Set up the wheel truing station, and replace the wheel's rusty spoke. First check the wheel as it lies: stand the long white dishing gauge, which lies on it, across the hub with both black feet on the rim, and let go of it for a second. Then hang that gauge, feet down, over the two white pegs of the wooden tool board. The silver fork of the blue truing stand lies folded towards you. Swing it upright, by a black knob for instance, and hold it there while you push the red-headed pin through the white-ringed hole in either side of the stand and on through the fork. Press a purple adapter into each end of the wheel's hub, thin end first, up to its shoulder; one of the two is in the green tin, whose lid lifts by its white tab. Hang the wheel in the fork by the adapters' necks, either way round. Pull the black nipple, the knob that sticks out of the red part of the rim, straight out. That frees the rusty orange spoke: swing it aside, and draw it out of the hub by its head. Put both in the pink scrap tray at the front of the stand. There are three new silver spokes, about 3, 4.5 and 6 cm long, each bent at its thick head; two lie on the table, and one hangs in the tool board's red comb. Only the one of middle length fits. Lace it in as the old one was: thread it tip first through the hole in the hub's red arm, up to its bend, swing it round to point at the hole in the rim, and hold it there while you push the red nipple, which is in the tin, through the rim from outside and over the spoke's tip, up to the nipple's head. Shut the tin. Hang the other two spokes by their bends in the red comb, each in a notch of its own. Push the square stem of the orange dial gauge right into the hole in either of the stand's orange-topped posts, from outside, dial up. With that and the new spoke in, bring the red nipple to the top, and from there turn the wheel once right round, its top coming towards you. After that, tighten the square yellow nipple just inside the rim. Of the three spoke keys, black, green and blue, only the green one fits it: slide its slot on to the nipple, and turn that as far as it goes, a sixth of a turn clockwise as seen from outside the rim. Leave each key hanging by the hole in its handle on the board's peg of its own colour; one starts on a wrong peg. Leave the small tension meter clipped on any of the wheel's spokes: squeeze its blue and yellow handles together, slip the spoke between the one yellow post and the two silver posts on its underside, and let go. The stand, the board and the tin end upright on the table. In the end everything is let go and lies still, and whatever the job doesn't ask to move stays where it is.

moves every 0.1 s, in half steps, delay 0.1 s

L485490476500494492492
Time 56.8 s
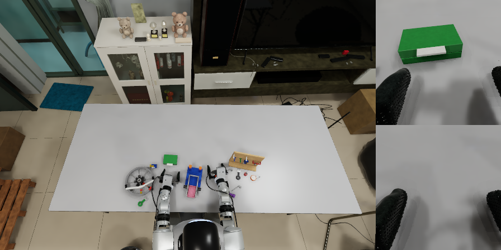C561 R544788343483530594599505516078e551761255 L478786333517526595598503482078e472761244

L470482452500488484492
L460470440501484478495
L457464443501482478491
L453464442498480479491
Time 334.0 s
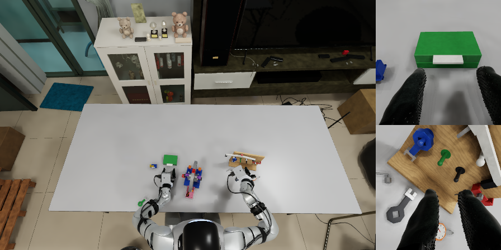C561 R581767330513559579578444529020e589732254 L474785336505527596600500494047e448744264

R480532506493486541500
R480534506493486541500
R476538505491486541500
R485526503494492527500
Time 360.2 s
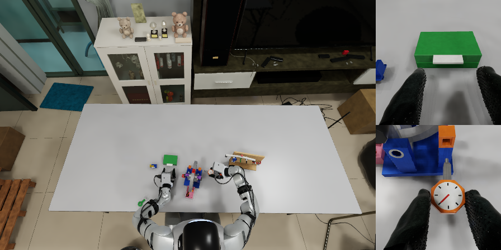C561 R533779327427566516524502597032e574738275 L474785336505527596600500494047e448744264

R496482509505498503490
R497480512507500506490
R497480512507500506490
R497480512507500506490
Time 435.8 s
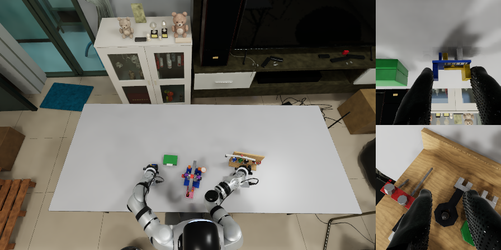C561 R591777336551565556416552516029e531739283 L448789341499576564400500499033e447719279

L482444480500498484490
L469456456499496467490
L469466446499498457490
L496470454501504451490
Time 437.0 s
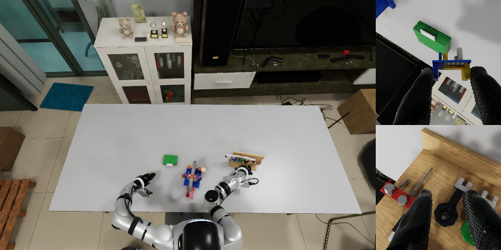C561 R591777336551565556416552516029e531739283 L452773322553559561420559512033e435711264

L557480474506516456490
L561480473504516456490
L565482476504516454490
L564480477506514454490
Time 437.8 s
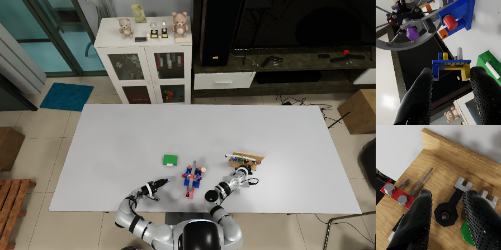C561 R591777336551565556416552516029e531739283 L474768313585522548462589526033e437719266

L552488489501508467490
L551490491500506471490e508532502
L553490493500504473490e510534500
L561490493500506471490
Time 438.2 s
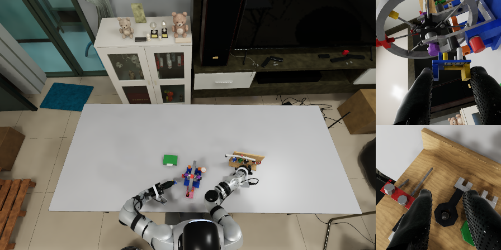C561 R591777336551565556416552516029e531739283 L485767310590504544482595527033e439724268

L535490498502504482490
L530492496502502484490
L525494497502500484490
L530494496500502484490
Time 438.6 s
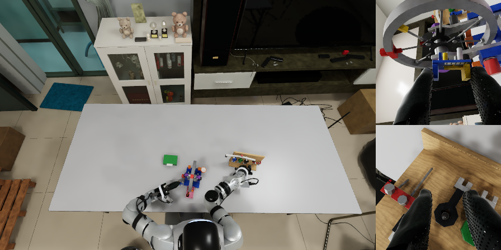C561 R591777336551565556416552516029e531739283 L493766309591495540494596528033e441729269

L523494497499502485490
L516496500500500490490
L517496498500500490490
L516496500500500490490
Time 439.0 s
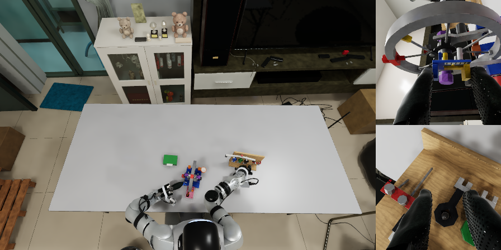C561 R591777336551565556416552516029e531739283 L497766309592489538501596528033e443732271

L515496499498500489490
L515496499498500489490
L509496498500498492490
L504498499
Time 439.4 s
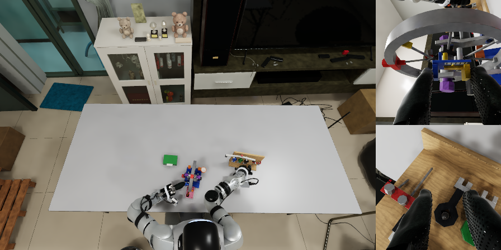C561 R591777336551565556416552516029e531739283 L500765308592485537505596527033e444733271

hold
hold
hold
hold
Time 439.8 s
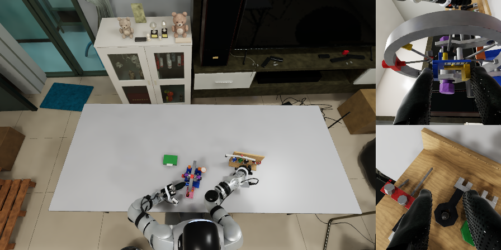C561 R591777336551565556416552516029e531739283 L500765308591484538505596528033e445734271

hold
hold
hold
hold
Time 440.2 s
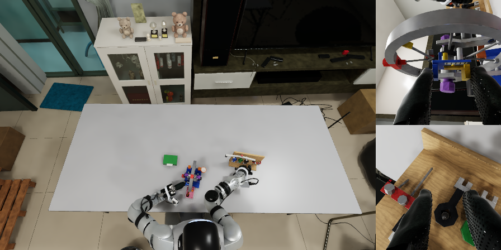C561 R591777336551565556416552516029e531739283 L500765308591483538506596528033e445734271

L509500496
L514500493504502499490
L514502493
L514502493
L514502493
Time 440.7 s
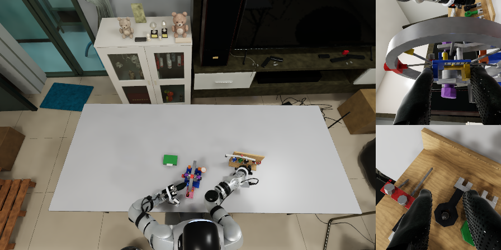C561 R591777336551565556416552516029e531739283 L502765308591481538508595529033e445735271

L513502495
L513502495
L513502495
L512502494
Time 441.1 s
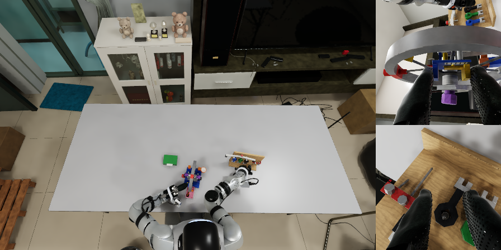C561 R591777336551565556416552516029e531739283 L504765307591481538507595529033e446735271

L507502497
L502502498
hold
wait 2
L502502498500500502515
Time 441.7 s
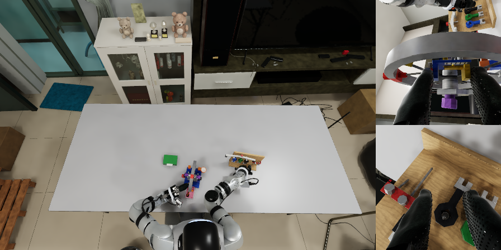C561 R591777336551565556416552516029e531739283 L505765307591481538508595529033e446736271

L502500498500500500515
L500500500500500500513
hold
hold
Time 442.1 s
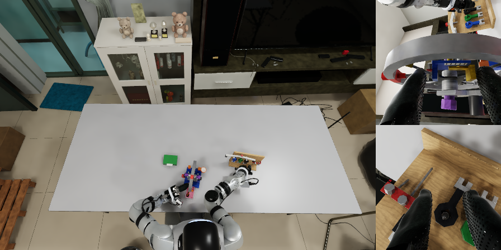C561 R591777336551565556416552516029e531739283 L505765307591482538507595529047e446736271

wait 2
L485502493
L470506487
L461508483
L465510484
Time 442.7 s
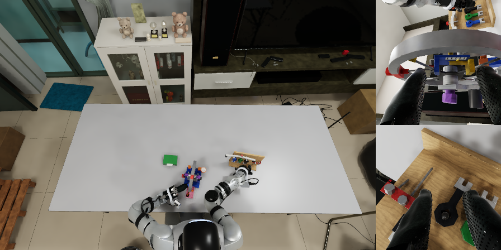C561 R591777336551565556416552516029e531739283 L502765306591481538508595530047e445735270

L470508487
L481506492
L483506492
L483506492
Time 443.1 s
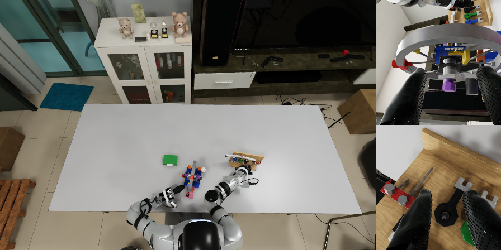C561 R591777336551565556416552516029e531739283 L498766304591481538508595530047e443735269

L481508492
L481508492e491504484
L481508492e492506482
L484502497
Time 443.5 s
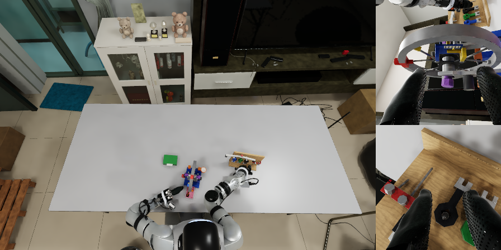C561 R591777336551565556416552516029e531739283 L495767302591481538508595529047e443735267

L491500502
L494500501
L496502499
L496502499
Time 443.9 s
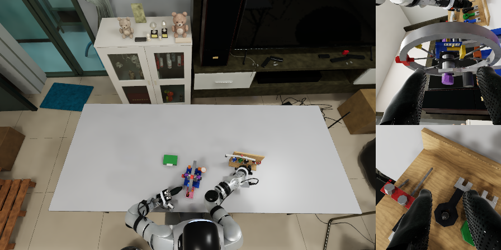C561 R591777336551565556416552516029e531739283 L494767302591481537508595530047e441734266

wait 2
R518460484497502485500 L497456505487500501496
R536420467495502468500 L497412514473498502500
R551388454494504456500 L503396515461498500491
R554380453492502453500 L516408512454500494493
R546392459493502459500 L514440509456502494492
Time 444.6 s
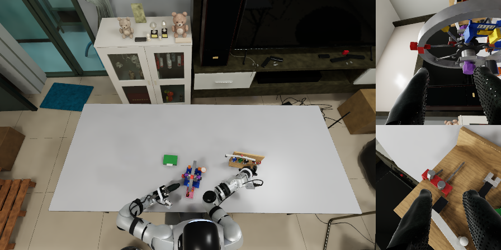C561 R597764331563557553426566516029e529738282 L492754305590490541503599516040e436722264

R536408465494502464500 L510462510462500496495
R532420468493502468500 L508476510466500497500
R523444479495500478500 L504482509478500497500
R524446477495500478500 L504484509478500497500
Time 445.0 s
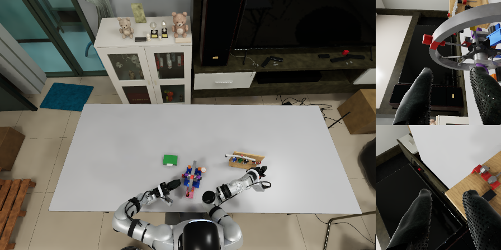C561 R603749326574544551442580515029e529738283 L493748307590498543504600495034e434715262

R526442475495502476500 L504488511476498499500
R534428469494502472500 L500486516473498500500
R523450479494502480500 L502488511480498500500
R521448478493500478495 L500492510478498499492
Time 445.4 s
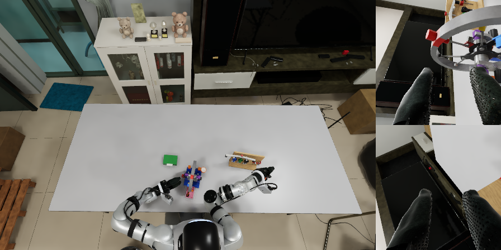C561 R608738321580535549453587514029e531738284 L494746308591504542504598481034e434713262

R521444478494500474495 L499494514475496501492
R528432474492502470500 L500492516471498500495
R522430476494500464500 L498492520466496498494
R515428479493500459500 L497492522459496499495
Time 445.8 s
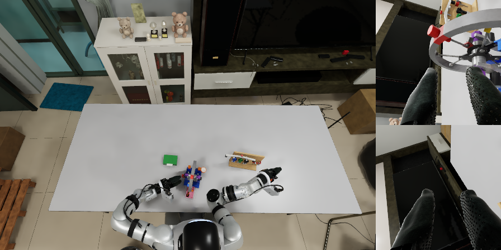C561 R613727317585524548467594512025e535738285 L494746310590512542503594466025e435711263

R501434486492498455500 L499490522455496498493
R493438492494498454500e514530483 L501488523455496498495
R484452500494498454500e507534477 L501492523455496498494
R487470503497498469500 L500494516470498497500
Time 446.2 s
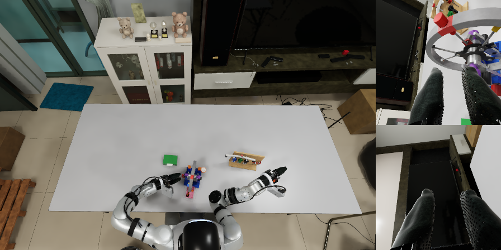C561 R614716315588503548492599507025e538741283 L494745313589524538502582443017e435709264

R491486502499500485500 L502494511486498497500
L501494506e498508498
R502504498 L503492505e498508498
R502504498 L503488507
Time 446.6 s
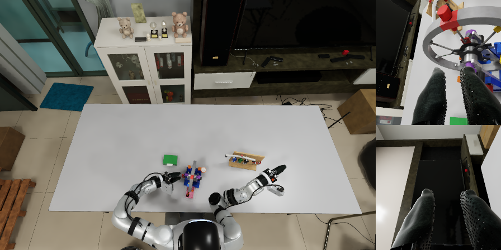C561 R612713316587495549502600507025e538744282 L493746314589528537503576435015e436709265

R502504498 L503486507
R502504498 L502492502
R502504498 L502496502
R502504498
